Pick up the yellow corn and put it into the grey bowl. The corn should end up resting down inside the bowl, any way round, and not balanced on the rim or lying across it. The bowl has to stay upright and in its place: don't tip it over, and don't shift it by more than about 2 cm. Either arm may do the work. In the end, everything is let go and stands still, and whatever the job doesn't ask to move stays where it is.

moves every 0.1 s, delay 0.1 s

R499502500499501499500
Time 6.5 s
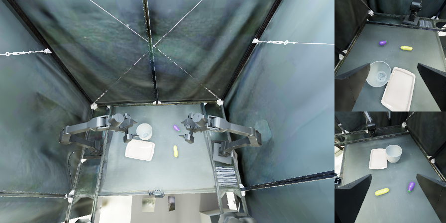C561 R522737348425564515520501598086 L452744352572567516520502402086

R496508500495502497500
R492519501489505493500
R487528500484507490500
R485535500480510487500
R485542499477513484500
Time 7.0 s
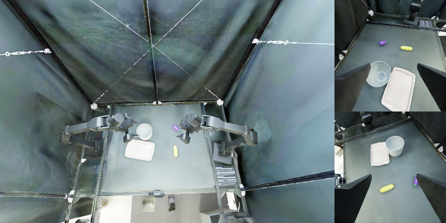C561 R518747348436576508531517594086 L452744352572567516520502402086

R486547499475516481500
R488551498474519479500
R490553497474522478500
R493555496474524476500
R496554496476525475500
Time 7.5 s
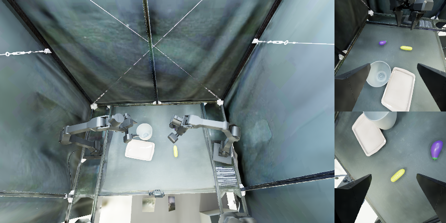C561 R513770347464593489565533568086 L452744352572567516520502402086

R500552495478524474500
R503548495481524475500
R504542494483523476500
R504535495487520479500
R504529496489517482500
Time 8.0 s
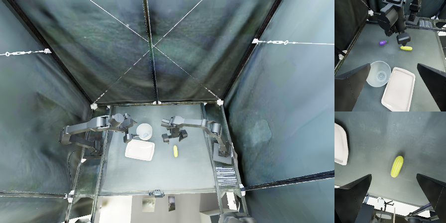C561 R514796344499593464597509521086 L452744352572567516520502402086

R504521497493512487500
R503513498496508492500
R501504500499503497500
hold
hold
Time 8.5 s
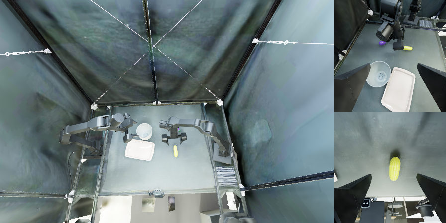C561 R515802343505591458600498509086 L452744352572567516520502402086

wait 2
R501505499501500500500
R501510498503501500500
R503513497504501500500
R503511498503501500500
R502509497503500500500
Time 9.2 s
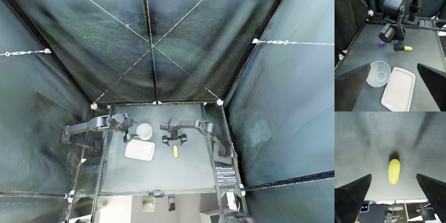C561 R516806342505592461600498508086 L452744352572567516520502402086

R501508498
R501509499502500500500
R501508498502501500500
R501507499
R501506499
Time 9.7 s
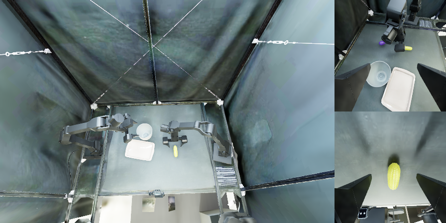C561 R516810341505593464600498507086 L452744352572567516520502402086

R501505499501500500500
R501504500
R501504499
R501505500
R500505499
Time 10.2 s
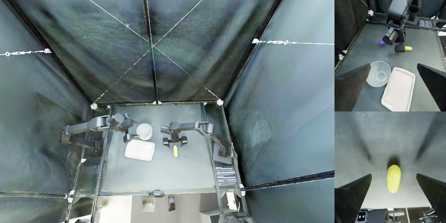C561 R517812341505594465600498507086 L452744352572567516520502402086

R500505499
R501505499
R501505500
R501505500
R501505500
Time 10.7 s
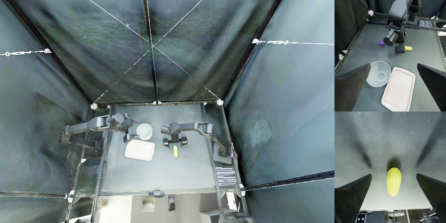C561 R517814340505594465600498507086 L452744352572567516520502402086

R500505499
R500504500
R501502500
R502501500
R501501499
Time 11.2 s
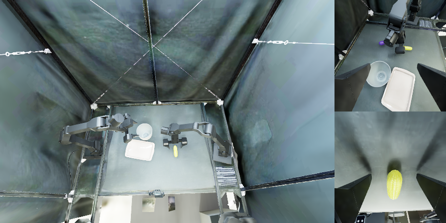C561 R517816340505594465600498507086 L452744352572567516520502402086

hold
hold
R500500500500500500460
R500500500500500500460
R500500501500500500460
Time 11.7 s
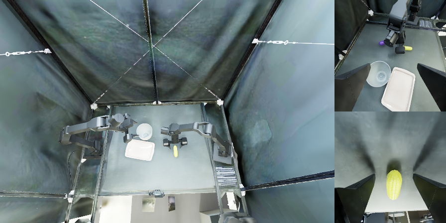C561 R517816340505594465600498507050 L452744352572567516520502402086

R500500501500500500460
R500501499500500500471
R499500500501500500476
R500500501500500500481
R500500501500500500481
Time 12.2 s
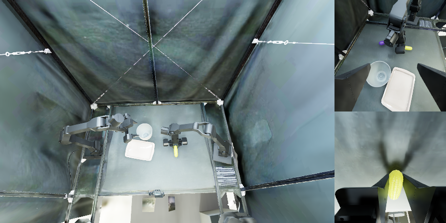C561 R517816340505594465600498507019 L452744352572567516520502402086

R500496499501499500481
R499488500502499501490
R499484500502498502490
R499487501
R497488502503496502490
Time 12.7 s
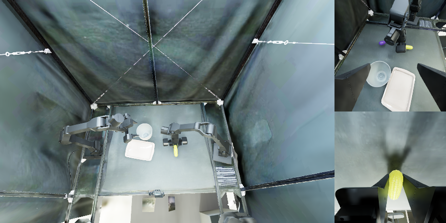C561 R516812340503594467600499509019 L452744352572567516520502402086

R496487502505495504490
R494485503506493505490
R496488503505495504490
R498494501503497502490
hold
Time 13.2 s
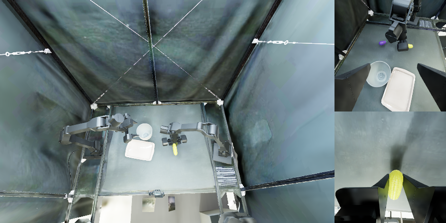C561 R514806341500597475598505518019 L452744352572567516520502402086

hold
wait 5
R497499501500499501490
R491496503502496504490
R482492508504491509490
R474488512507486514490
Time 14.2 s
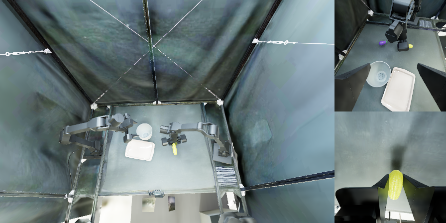C561 R511805342496597477597509523019 L452744352573567516520502402086

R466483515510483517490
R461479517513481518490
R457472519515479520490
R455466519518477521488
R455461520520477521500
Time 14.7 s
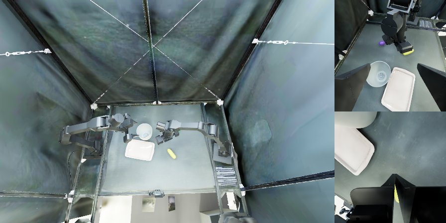C561 R492794351470595491576529558000 L452744352573567516520502402086

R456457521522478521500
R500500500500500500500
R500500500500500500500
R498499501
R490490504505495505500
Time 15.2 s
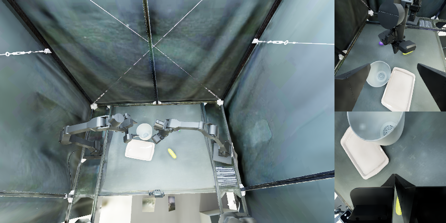C561 R484788353460592497564530571000 L452744352572567516520502402086

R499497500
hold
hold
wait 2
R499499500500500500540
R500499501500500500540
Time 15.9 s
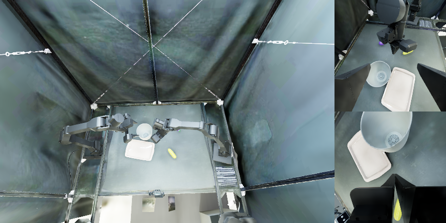C561 R483786354457590499561530573008 L452744352572567516520502402086

R499499500500500500540
R500499500500500500540
R500500501500500500539
R500501500500500500527
R500500500500500500505
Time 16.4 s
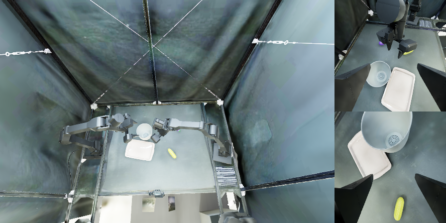C561 R483786354457590499561530573084 L452744352572567516520502402086

hold
hold
hold
hold
R501502498499500498500
R505509494497500494500
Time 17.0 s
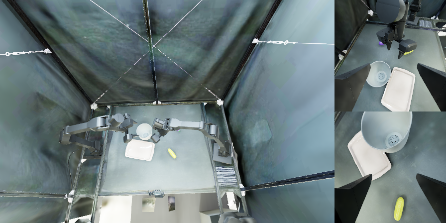C561 R483786354458591499561529573085 L452744352572567516520502402086

R511518487494501489500
R516524481492501484500
R521528477490502479500
R525527475489502477500
R529524475489503476500
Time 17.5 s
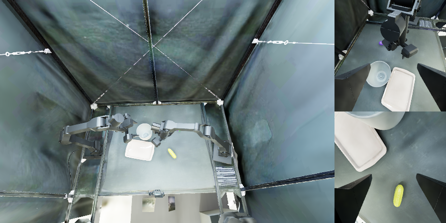C561 R492797345486598487570520569085 L452744352572567516520502402086

R530520475490504475500
R529516477492504476500
R525511480493503480500
R519507485495502485500
R512503491497502490500
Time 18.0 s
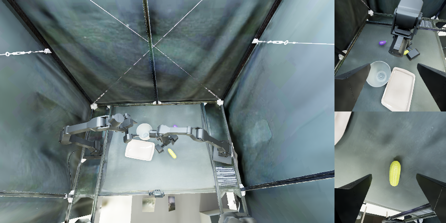C561 R505804335520594474577501563085 L452744352572567516520502402086

R505501497499501496500
hold
hold
hold
hold
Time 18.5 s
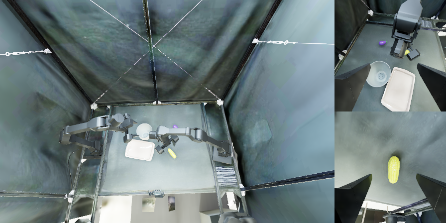C561 R506805334523593473578499562085 L452744352572567516520502402086

R501504499501500501500
R501508500503500502500
R502510499503500502500
R501509499503500502500
R502508499
R501507499502500501500
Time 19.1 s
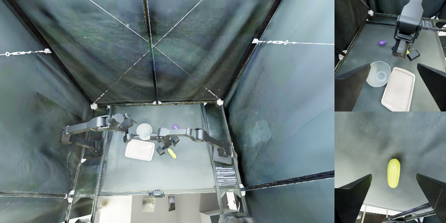C561 R506809334520595476578499562085 L452744352573567516520502402086

R501506499502500501500
R500505500
R499504500
R500504499
R500505499
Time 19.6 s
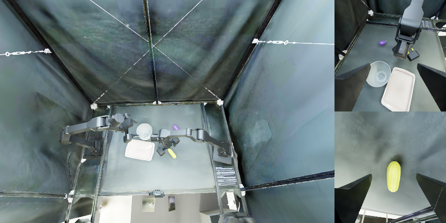C561 R507811333519596478578498563085 L452744352573567516520502402086

R501506499
R500505500501501501500
R501505499
R500504499
R500504500
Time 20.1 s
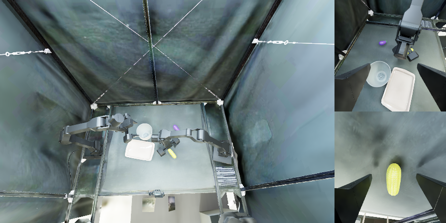C561 R507814333518596479579499562085 L452744352573567516520502402086

R500504500
R500504499
R500505499
R501504499
hold
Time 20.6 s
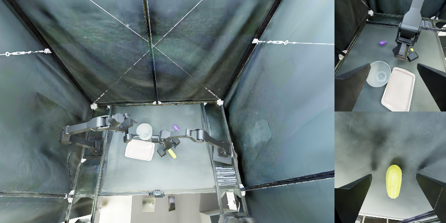C561 R508816333519596479579498562085 L452744352573567516520502402086

hold
hold
hold
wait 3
R500501500500499500460
R499500500500500501460
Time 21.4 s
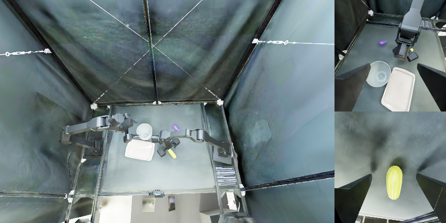C561 R507816333518596479579499562071 L452744352573567516520502402086

R500501500500500500460
R500501499500500500460
R500501500500500500471
R499500501500500500475
R501500500500500500480
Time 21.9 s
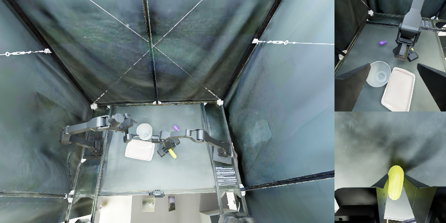C561 R507816333518596479578499562021 L452744352573567516520502402086

R500501500500500500480
R500495500501500501480
R500488500
R499484500501499502490
R499488500
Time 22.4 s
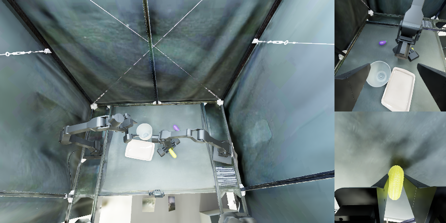C561 R507813333517596480578499562021 L452744352572567516520502402086

R499488501503497505490
R500487501504496507490
R499485500505495508490
R500490500504496505490
R500490500504497506490
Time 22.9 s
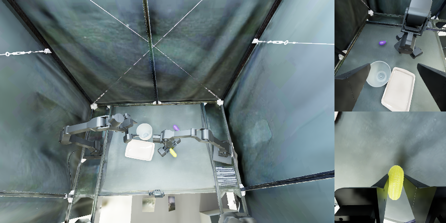C561 R507806333509599487574502567021 L452744352572567516520502402086

R499487500504496507490
R499485501505495508490
R499489500504496506490
R499495500502498503490
R499498499
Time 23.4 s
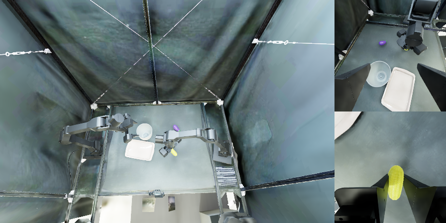C561 R507801333500600493570505572020 L452744352572567516520502402086

hold
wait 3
R493498503500498503490
R477492509502494511490
R455482521506488521490
R438470531511484529490
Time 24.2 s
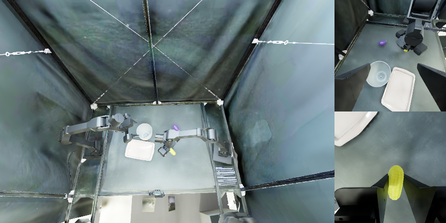C561 R501800336491599494565510575020 L452744352572567516520502402086

R430456540516481533490
R430444544520482534490
R438437544523484532490
R450437542524487528490
R465445533521491522490
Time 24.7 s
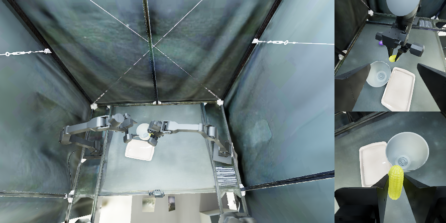C561 R466773357436576513529509595020 L452744352572567516520502402086

R480465522513496513490
R492486509505499505490
R499497503
hold
hold
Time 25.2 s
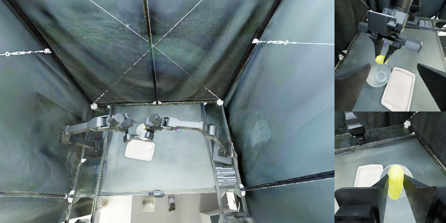C561 R461765363427566518524501597020 L452744352572567516520502402086

hold
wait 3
R497504502
R494509503500500498490
R492513505
R494512504499500498490
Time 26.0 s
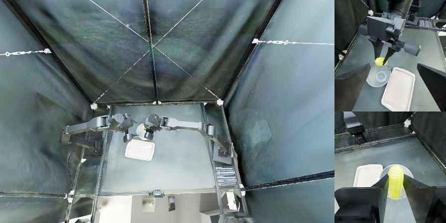C561 R459768363428567518524500597020 L452744352572567516520502402086

R493512503499499498490
R493511504
R493513503500500498490
R494513504
R494511503500500498490
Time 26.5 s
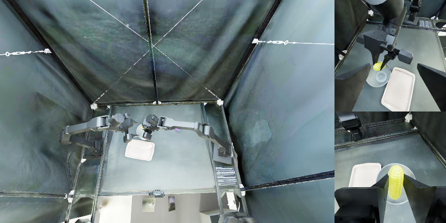C561 R456774365430569517524501597020 L452744352573567516520502402086

R494513503
R493513503499500498490
R494512503
R495512503499500498490
R495514503
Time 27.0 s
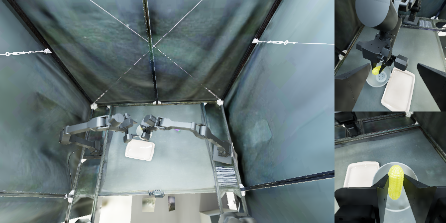C561 R453779367432571517524500597020 L452744352573567516520502402086

R494514502499499498490
R495513503499500498490
R496511502500500498490
R497511501
R498510501500500498490
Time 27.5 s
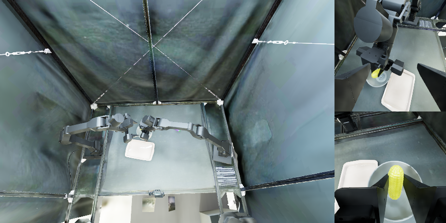C561 R451786368434573516524501597020 L452744352573567516520502402086

R498509502
R498508501
R498507501
R498507500499500499490
R499507500
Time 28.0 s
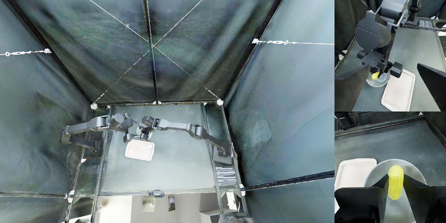C561 R450789369435574516524501597020 L452744352573567516520502402086

R500506500
R500506500500499499490
R500506500
R499505500
R499505500500500499490
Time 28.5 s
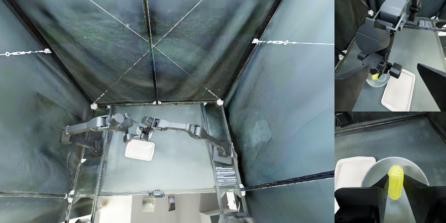C561 R450791369436575515524500597020 L452744352573567516520502402086

R499506501
R499505499
R500506500
R500506500499500499490
R500506500
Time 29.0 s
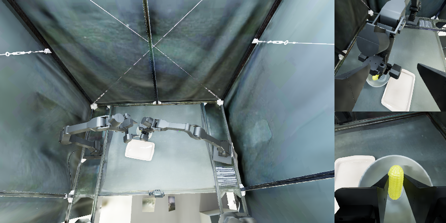C561 R450794369437576515524500597020 L452744352572567516520502402086

R499504500
R500503500
R500501500
hold
hold
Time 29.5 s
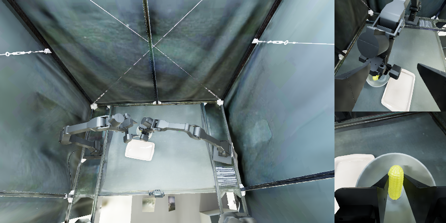C561 R450795369437576515524501597020 L452744352572567516520502402086

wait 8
R500500500500500499518
R500501500500501499518
R500499500500500500517
hold
R502495499
R505489499
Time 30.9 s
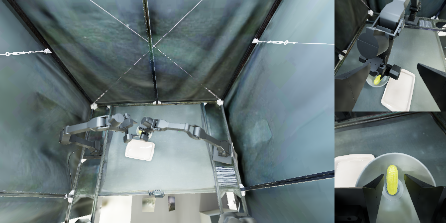C561 R450795369438577514523501597038 L452744352572567516520502402086

R505485499
R504491499
R504490499
R505488499
R505485498
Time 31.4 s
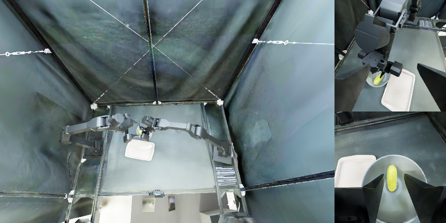C561 R452789369437577514523501597038 L452744352572567516520502402086

R504490501
R504490499500501499500
R505488499
R505486498
R504489500
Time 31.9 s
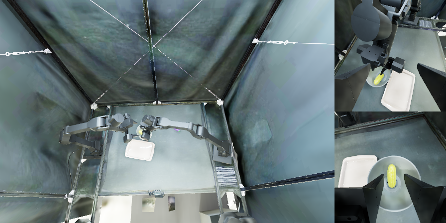C561 R454784368438577515524501597038 L452744352572567516520502402086

R504491499500500500540
R505488499500500500540
R506486499500500500534
R504489500500500500513
R502495500
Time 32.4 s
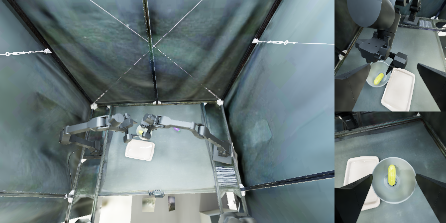C561 R456778367438577515524501597083 L452744352573567516520502402086

R500499500
hold
hold
hold
hold
